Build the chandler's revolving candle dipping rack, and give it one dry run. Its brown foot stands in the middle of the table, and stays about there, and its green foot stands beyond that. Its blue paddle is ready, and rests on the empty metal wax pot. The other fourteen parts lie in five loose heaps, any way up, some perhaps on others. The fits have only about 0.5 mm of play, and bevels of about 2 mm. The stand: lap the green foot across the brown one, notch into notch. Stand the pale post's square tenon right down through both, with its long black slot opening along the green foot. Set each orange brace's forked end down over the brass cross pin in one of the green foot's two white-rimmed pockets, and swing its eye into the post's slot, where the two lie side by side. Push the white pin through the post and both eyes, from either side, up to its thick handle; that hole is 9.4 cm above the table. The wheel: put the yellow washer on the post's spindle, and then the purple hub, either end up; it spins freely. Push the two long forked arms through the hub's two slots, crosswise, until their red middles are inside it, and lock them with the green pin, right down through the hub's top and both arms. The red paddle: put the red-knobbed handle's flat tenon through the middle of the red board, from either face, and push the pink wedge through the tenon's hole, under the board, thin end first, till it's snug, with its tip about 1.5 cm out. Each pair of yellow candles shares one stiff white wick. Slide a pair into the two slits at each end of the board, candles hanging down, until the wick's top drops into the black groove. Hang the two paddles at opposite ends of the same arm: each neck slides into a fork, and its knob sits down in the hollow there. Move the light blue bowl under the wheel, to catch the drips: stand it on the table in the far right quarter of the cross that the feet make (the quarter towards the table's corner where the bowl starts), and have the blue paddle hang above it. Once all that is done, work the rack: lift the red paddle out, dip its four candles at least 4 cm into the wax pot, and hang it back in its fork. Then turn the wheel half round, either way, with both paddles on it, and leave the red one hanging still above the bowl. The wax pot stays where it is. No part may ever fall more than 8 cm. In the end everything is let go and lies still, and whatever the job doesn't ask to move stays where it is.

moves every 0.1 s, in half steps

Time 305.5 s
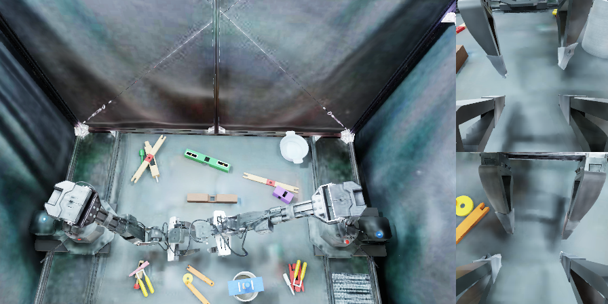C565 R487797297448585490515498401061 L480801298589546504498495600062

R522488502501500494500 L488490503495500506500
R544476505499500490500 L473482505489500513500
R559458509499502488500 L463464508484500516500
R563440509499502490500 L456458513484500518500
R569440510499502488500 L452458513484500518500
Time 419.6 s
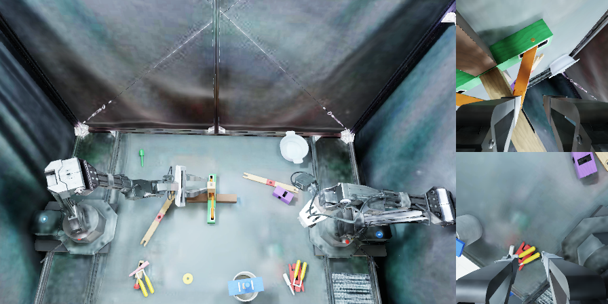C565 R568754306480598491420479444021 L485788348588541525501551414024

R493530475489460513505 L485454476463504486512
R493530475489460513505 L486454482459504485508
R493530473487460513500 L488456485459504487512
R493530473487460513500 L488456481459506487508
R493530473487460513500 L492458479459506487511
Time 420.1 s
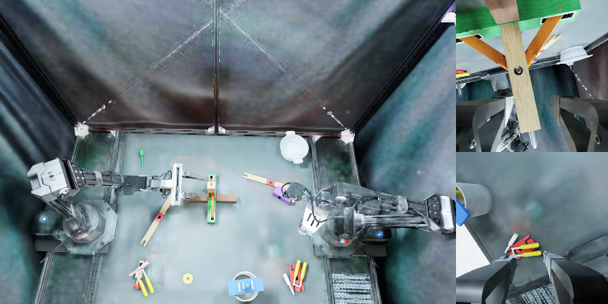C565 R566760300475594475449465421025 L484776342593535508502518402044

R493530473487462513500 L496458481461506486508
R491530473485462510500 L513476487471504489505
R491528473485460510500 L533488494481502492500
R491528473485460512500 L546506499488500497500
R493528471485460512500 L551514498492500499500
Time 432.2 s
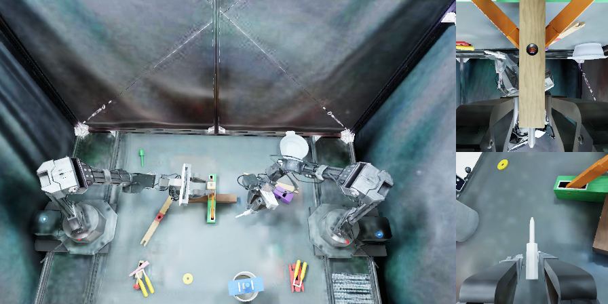C565 R524790323448568448532459415012 L492773340596529500500500400025

R451472579506548503490
R453472575506544505490
R463474558506532505490
R464474548505524507490
R465474542505522507490
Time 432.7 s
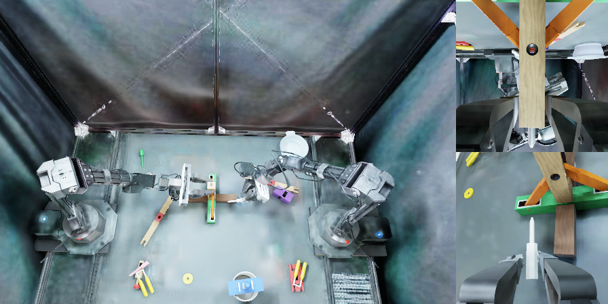C565 R517789334438569463509460409012 L492773340596529500500500400025

R466476538506520505490
R468478535506518505490
R475482525504510504490
R476482517504506504490
R476486513502504504490
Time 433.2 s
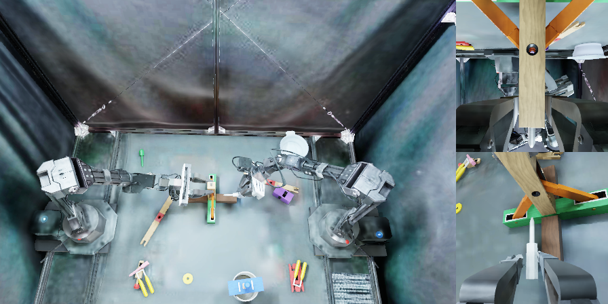C565 R514787338435569470502461408012 L492773340596529500500500400025

R473488511
R472488513502504502490
R470488513502506502490
R477490511
R483490512
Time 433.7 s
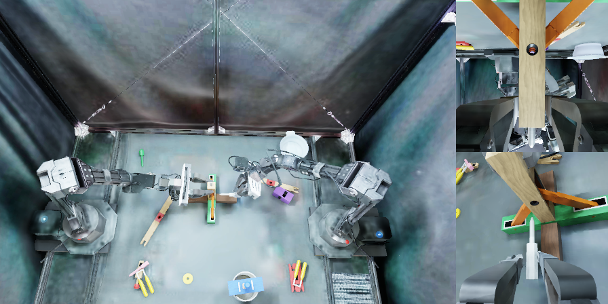C565 R511787338434569470500461408012 L492773340596529500500500400025

R487490511
R489490511
R489488511
R489488511
R491492509
R495496506
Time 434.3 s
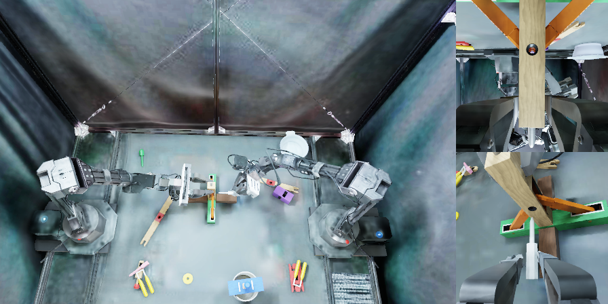C565 R509786339433569472500462408012 L492773340596529500500500400025

R498496504
hold
hold
R494500499
R488500501
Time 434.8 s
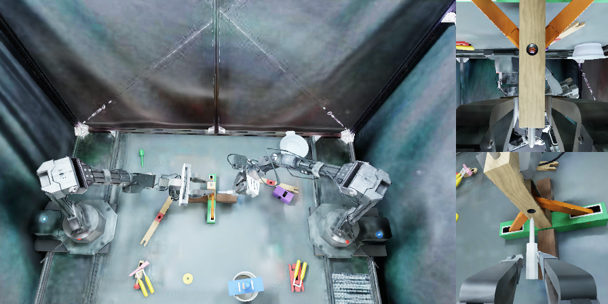C565 R509786340433569472500462408012 L492773340596529500500500400025

R484500500500498502490
R488500497
R494500499
R498500496
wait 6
R496500502
R492500501
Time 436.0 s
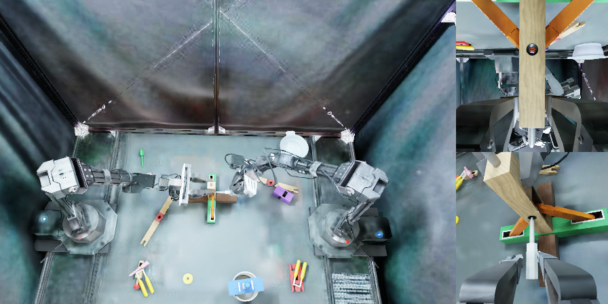C565 R506786340433568471500462408012 L492773340596529500500500400025

R488500499
R490502499
R488502501
R484502500
R488502501
